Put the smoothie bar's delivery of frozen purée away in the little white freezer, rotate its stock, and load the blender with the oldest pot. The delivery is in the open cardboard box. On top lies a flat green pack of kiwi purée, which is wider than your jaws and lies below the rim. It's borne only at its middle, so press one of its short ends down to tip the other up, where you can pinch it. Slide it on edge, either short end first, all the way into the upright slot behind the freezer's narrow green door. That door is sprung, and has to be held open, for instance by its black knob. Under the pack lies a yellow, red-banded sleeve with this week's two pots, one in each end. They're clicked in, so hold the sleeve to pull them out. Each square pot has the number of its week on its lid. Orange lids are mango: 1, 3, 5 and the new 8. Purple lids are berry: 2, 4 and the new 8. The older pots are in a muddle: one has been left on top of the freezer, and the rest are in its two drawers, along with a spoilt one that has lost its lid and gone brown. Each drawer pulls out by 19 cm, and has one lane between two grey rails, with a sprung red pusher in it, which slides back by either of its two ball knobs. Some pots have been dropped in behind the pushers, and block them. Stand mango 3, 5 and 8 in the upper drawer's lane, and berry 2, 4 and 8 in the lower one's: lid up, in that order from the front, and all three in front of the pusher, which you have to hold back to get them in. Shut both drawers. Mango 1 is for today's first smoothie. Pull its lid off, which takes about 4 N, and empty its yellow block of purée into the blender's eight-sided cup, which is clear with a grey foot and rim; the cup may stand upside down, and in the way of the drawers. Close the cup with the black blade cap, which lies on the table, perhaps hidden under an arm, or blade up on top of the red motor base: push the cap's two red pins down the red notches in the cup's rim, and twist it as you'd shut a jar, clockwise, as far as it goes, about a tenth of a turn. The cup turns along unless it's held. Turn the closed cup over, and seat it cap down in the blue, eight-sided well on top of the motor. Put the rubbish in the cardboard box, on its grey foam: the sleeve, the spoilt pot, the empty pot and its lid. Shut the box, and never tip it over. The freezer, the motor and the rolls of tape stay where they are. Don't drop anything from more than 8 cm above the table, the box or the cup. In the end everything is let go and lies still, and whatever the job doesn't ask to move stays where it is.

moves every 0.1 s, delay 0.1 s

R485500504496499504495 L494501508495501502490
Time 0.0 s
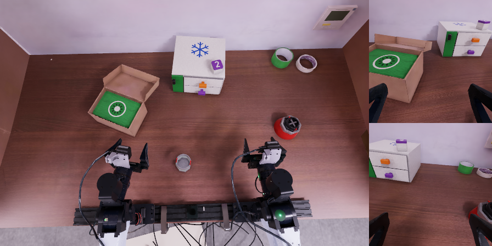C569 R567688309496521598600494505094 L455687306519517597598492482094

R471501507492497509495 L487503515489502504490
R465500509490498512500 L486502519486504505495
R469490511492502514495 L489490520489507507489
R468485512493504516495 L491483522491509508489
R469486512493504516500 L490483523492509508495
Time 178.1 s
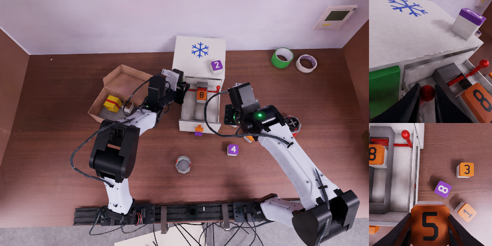C569 R545684332501588548600502494040 L505697371566535566575467443017

R466487526503504500490
R463490527503504500490
R475490519503504500490
R475495518503504500490
R473499519504503500490
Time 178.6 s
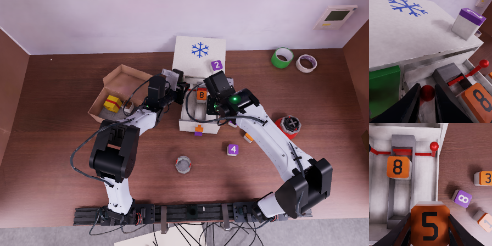C569 R533685340502589545600501493040 L505697371566535566575467443017

R469503520503503499490
R467505516503502500490
R468500513505503500490
R474494510506503501490
R481496509506503501490
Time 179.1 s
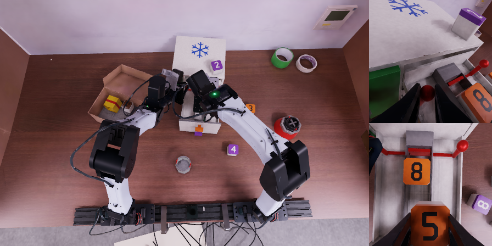C569 R522692344504590543600499493040 L505697371566535566575467443017

R489498509506503501490
R492501508505503501490
R494503504504502500490
R496505501
R497504499
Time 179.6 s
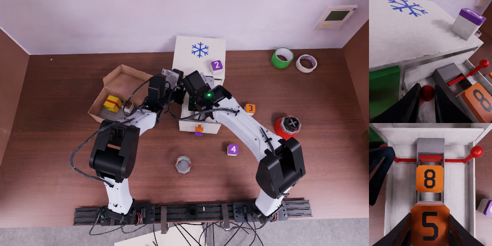C569 R518693347502588547600502491040 L505697371566535566575467443017

R498502499
R498501500
R498502499
R498504500
R498506500
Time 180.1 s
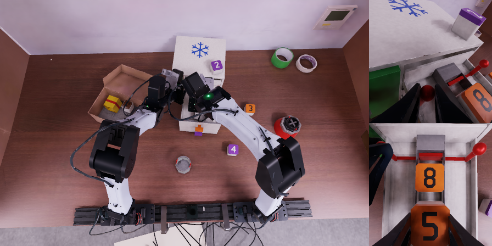C569 R518695347502589546600502491040 L505697371566535566575467443017

R498507500
R498507499
R498505499
R498502499
R498500500
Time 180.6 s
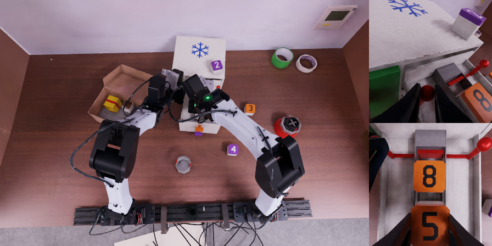C569 R518697347502589546600502491040 L505697371566535566575467443017

R497499500
R498499500
R498499500
hold
hold
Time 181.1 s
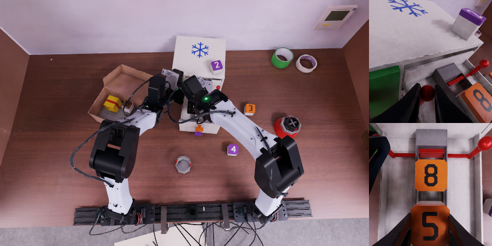C569 R518697346504588547600501491040 L505697371566535566575467443017

hold
hold
hold
hold
R500505502
R500511504
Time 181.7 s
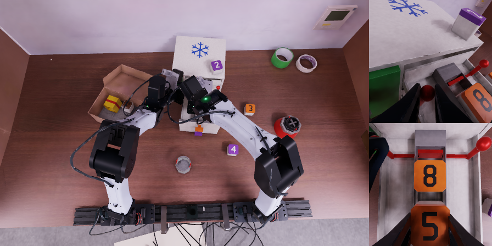C569 R518697347504588548599501490040 L505697371566535566575467443017

R503510509500501500490
R504507514
R504501521500500502490
R503491527502500504490
R502486523503500504490
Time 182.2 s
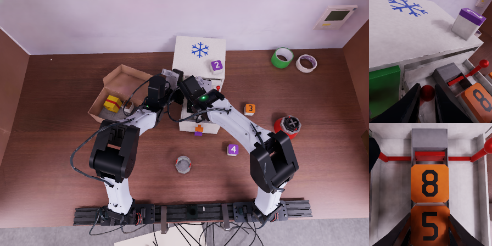C569 R518701350506588548599499488040 L505697371566535566575467443017

R501488515502499503490
R499492508501499502521
R500493507501499502521
R500493507501499502515
R500494506
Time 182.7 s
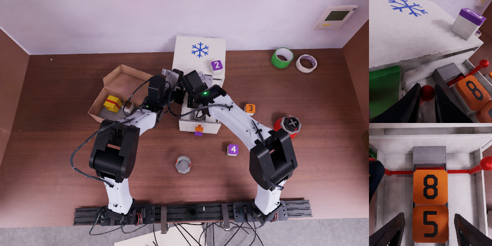C569 R518699354505587549599501488059 L505697371566535566575467443017

R501495505
R501498502
R501482500500499501500
R501464498501499502500
R514466499
